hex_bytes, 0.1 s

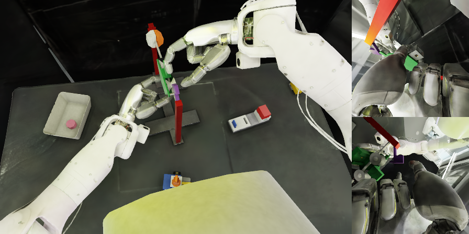R 8 442 307, -53 64 -56, 62 -15 -77, 40, tips -53 -71 200, -49 -119 199, -27 -77 97, -7 -79 92, 11 -86 82. L -21 593 363, 96 0 28, -28 8 96, 30, tips -49 74 196, -49 114 195, -27 78 98, -6 80 93, 13 86 84. Camera 800, 0 91 42, 100 0 0

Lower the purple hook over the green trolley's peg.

8008008008008008008E3800800800800800800800800800800800800800800800800800800800800800FFF800800800800800800800800800800800800800800800
